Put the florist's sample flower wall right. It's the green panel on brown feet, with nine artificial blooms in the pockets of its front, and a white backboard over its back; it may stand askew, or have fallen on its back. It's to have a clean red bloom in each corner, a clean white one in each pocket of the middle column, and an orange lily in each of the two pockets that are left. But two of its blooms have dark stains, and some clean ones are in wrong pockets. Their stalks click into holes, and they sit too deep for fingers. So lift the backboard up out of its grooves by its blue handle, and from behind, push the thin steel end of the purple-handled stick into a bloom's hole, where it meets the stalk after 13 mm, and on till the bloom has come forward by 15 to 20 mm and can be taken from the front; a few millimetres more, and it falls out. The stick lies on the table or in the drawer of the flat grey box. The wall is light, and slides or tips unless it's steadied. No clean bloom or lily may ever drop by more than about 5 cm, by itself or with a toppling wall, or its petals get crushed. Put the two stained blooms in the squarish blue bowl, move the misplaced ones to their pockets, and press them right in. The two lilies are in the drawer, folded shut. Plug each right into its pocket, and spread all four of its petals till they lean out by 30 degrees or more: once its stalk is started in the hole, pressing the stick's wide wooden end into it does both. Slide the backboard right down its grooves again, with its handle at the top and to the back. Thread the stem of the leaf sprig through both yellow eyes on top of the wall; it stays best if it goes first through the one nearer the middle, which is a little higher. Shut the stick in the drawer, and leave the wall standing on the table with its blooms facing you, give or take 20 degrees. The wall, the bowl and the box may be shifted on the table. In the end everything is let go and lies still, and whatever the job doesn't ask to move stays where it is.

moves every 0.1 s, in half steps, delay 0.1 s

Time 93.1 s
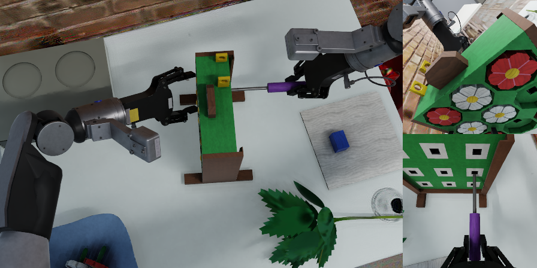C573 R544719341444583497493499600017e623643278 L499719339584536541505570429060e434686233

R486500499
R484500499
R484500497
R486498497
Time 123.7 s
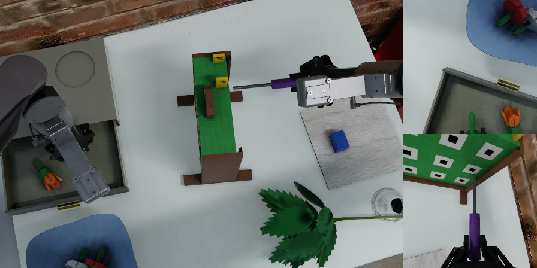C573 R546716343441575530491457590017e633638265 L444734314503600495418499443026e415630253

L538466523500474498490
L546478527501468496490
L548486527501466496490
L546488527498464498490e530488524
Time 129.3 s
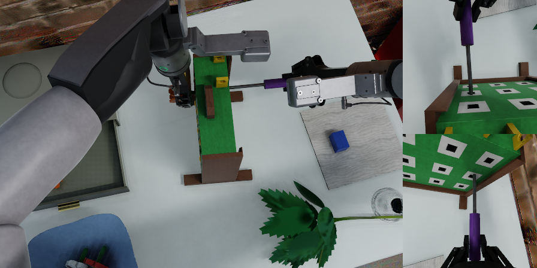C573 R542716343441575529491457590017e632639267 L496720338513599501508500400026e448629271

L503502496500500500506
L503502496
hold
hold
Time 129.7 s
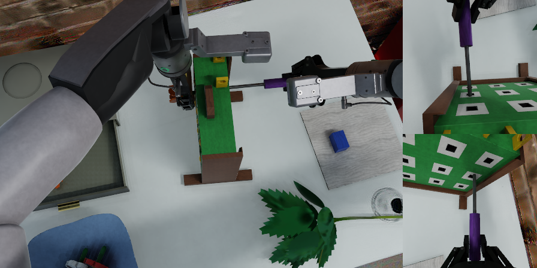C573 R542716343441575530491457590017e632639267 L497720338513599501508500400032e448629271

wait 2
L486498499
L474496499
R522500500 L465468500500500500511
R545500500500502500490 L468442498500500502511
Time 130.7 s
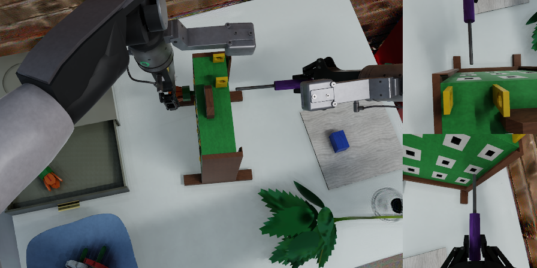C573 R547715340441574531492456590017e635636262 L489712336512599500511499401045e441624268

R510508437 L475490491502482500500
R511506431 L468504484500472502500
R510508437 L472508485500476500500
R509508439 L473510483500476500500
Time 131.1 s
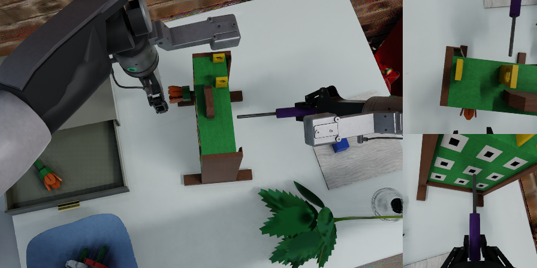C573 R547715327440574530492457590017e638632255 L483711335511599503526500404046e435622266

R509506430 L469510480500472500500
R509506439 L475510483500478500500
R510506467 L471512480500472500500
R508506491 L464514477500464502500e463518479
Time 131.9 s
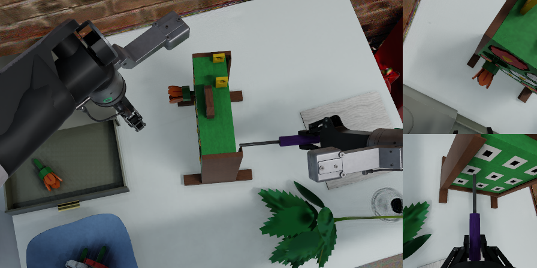C573 R548716315441575530492457590017e640627248 L469716326507599508568501427046e420629257

R504504499 L449514476501462504500e474488477
R504504499 L449512476501462504500
R504504499 L451512477500462502500
R504502499 L456516475500462502500
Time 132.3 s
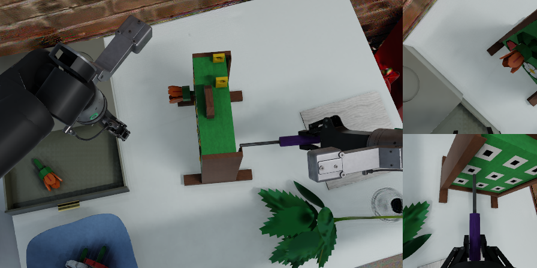C573 R548716315441575530492457590017e640627248 L460719321503600509587502450046e415628252

L453516477502462502500e486464485
L453514477502462502500e488460486
L445510478501462506500
L449512476499460504500
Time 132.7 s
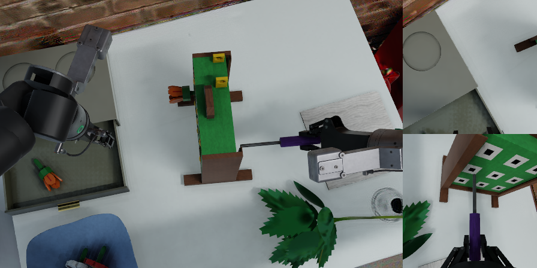C573 R548716315441575530492457590017e640627248 L451722316500599510597503477046e411624248

L454514475500460502500
L453514477501462504500
L454514475501462504500
L462518473500460498500
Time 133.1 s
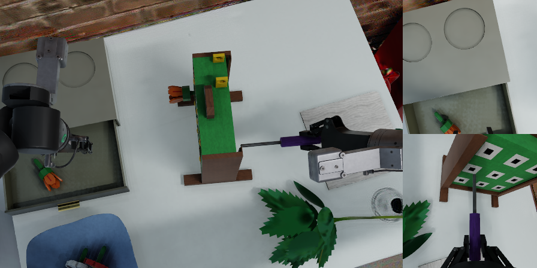C573 R549716315441575530492457590017e640627248 L441724312492599510600507506046e407628243

L471524470499462494496
L478522474499468494500
L483514483500474498500
L490508490500486500500
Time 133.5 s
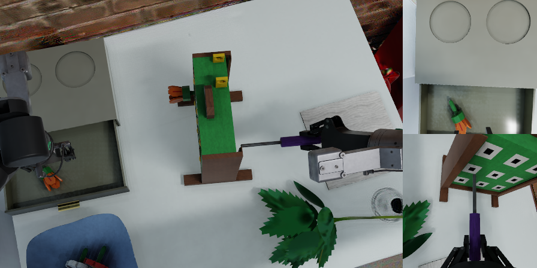C573 R549716315441575530492457590017e640627248 L434727307491599508595506530043e403648233

L491506492500490500500
L487504493500488500500
L485504491500488500500
L489506492500488500500
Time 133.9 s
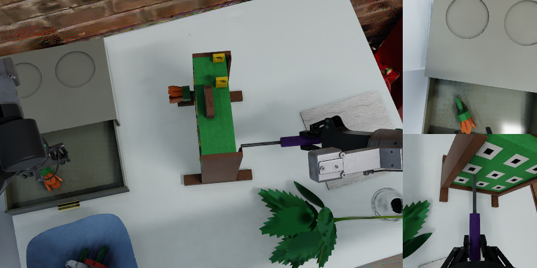C573 R549716315441575530492457590017e640627248 L431728305490599507592506539043e403651231

L489504494500490500500
L491504494500490500500
L489504494500490500500
L491504494500494500500
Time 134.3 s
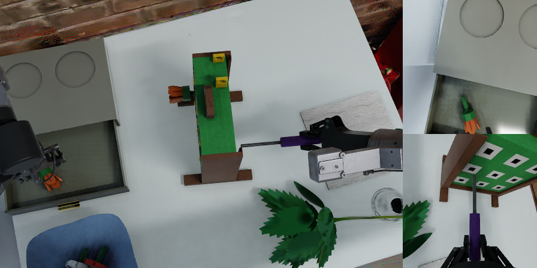C573 R549716315441575530492457590017e640627248 L429729304490599507589506546043e403652229

L496502497
hold
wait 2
L495524503502488498500
L493544505503480496500
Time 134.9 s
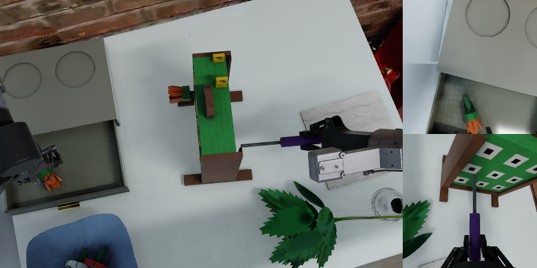C573 R549716315441575530492457590017e640627248 L428730303490599506588506547043e402652228

L494536501500486498500
L494530501500490498500
L495530503500490498500
L494530501500490498500
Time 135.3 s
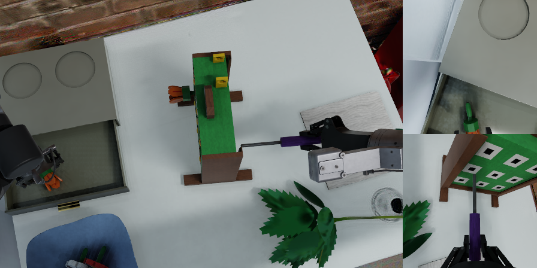C573 R549716315441575530492457590017e640627248 L427737304491599507582503557043e403655228

L498522502500494498500
L496518501
L498516502
L498516500
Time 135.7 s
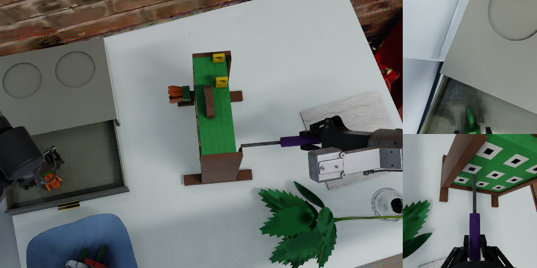C573 R549716315441575530492457590017e640627248 L426741305492599507580502560043e404656229

L498516500
L498516502
L500512502
L500504500500500500474
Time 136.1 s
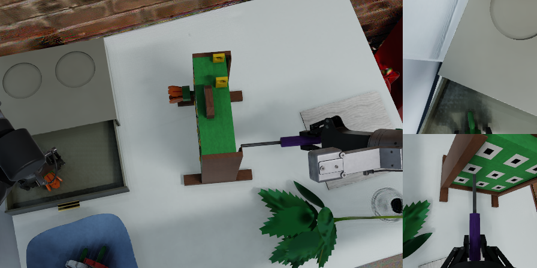C573 R549716315441575530492457590017e640627248 L426744305492599507580502561043e405657229

L500498500500500500474
L500498500500500500484
L500500500500500500491
L498500500500500500491
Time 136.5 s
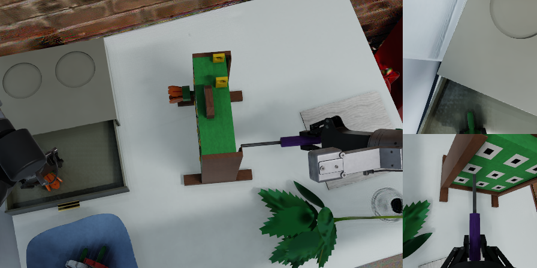C573 R549716315441575530492457590017e640627248 L426744305492599507580502561026e404657229

L498498500500500500491
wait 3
L505454505500516500490
L510410510500532500490
L519418518504536501490
L526450513504538501490
L534478504502540498490
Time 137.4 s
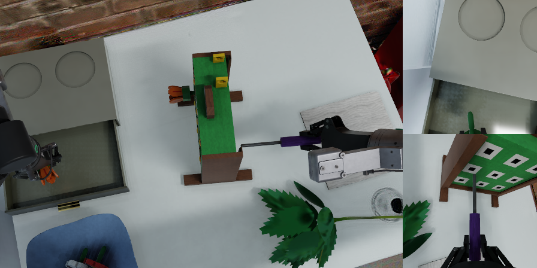C573 R549716315441575530492457590017e640627248 L430731306494599508591502542026e403652229

L536488505502538498490
L538494501502538500490e498476512
L542494504502538498490e497472514
L538490503502540500490
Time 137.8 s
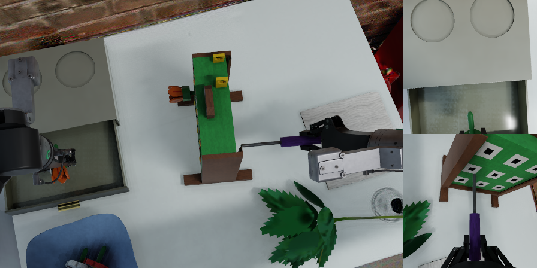C573 R549716315441575530492457590017e640627248 L437729306498599511599501514026e402649230

L538492503502540500490
L542494502500540498490
L542492504501538496490e503482517
L542492504503538496490e503478517
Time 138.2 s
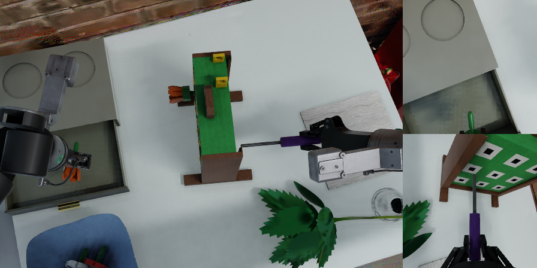C573 R549716315441575530492457590017e640627248 L445727307502599512599500485026e403647233

L538490503502540500490
L542492502500540500490
L544494502502538498490
L540492501502538498490
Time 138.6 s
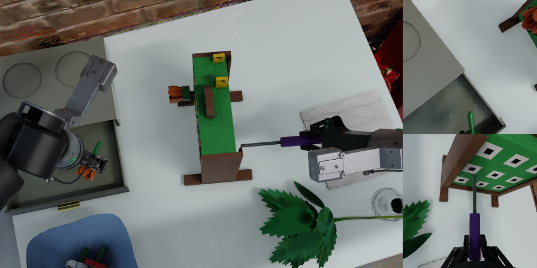C573 R549716315441575530492457590017e640627248 L454726307507599512590499457026e404644236

L538492501500540498490e509456528
L538492503502540500490
L536492505502538500490
L540492501500540498490e520442534
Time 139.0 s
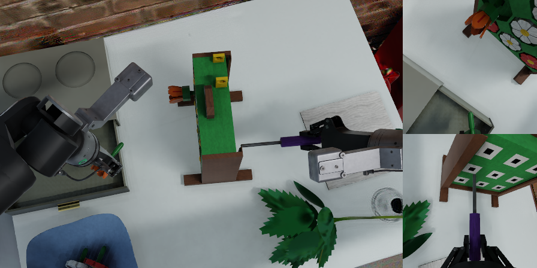C573 R549716315441575530492457590017e640627248 L462725308511599511574499433026e406636241

L538492503502540500490e526434537
L529490507504538503490
L533490506502538500490
L534492504502538500490
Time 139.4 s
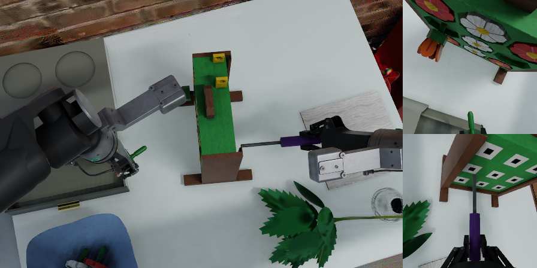C573 R549716315441575530492457590017e640627248 L471723307516598507552498414026e410627247

L536492505502538500490
L532494504502536500490
L525494507502530500490
L519496506502524500490
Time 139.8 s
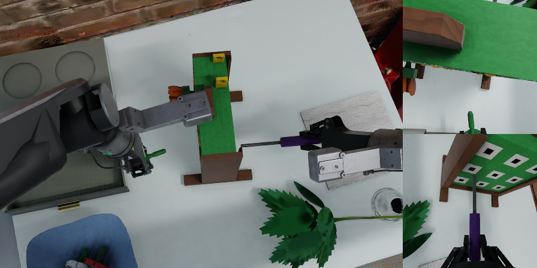C573 R549716315441575530492457590017e640627248 L478722308518598504527499404026e415621252

L511498504502512500490
L510498502500510502490
L512498502500514500490
L513496505502514500490
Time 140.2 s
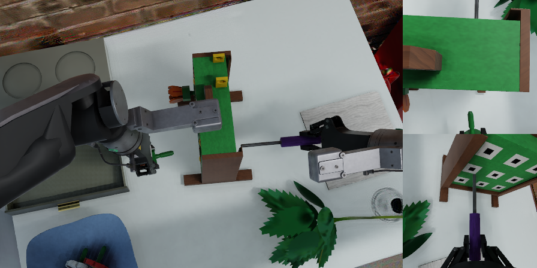C573 R549716315441575530492457590017e640627248 L481721308519598502516499401026e418619254

L509498504502514500490
L514498503500514500490
L509498504500510500490
L503498505
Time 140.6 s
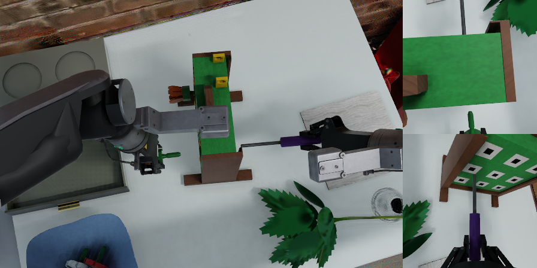C573 R549716315441575530492457590017e640627248 L484721308519598501506500400026e420618256

hold
hold
hold
R496500499 L504500503
R492500500 L510500502
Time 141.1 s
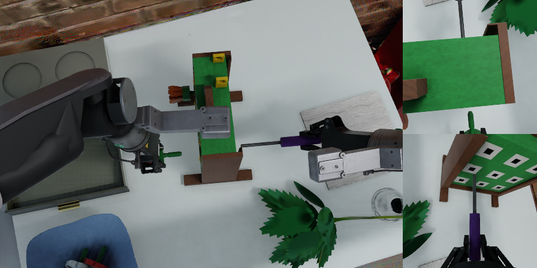C573 R549716315441575530492457590017e640627248 L484721308519598501505500400026e420618256

R488500500 L514500501
R486498499 L514500501
R488498500 L512500500
R488498500 L512500502
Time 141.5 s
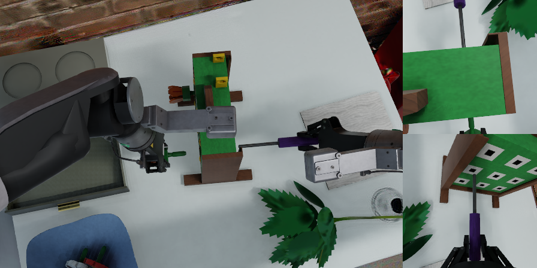C573 R547717315442575530492458590017e640628249 L486721309519598501504500400026e422618257

R487498502 L514502501
R486496501 L514502501
R486496501 L514500501
R488496500 L512500502
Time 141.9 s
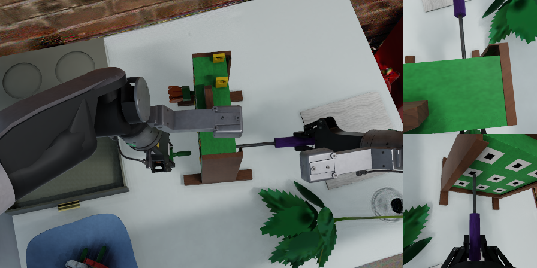C573 R546717315442576530492458590017e640628250 L489721309519598501504500400026e423619258

R492498500 L514502501
R494498501 L514502501
R496498501 L514500501
R496498501 L514500501
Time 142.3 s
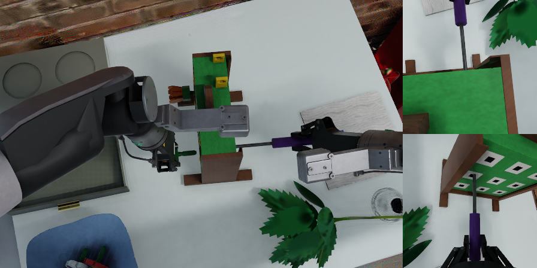C573 R545717315442575530492458590017e640629251 L491721309519598501504500400026e424619259

R496498501 L512500500
R496498501 L510502500
R496498501 L510502502
R496498501 L512500500
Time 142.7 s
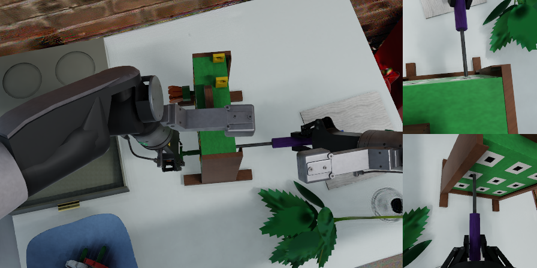C573 R545717315442575530492458590017e640629251 L493721309519598501504500400026e425619260

L512500500
L510500502
L510502502
L512502500
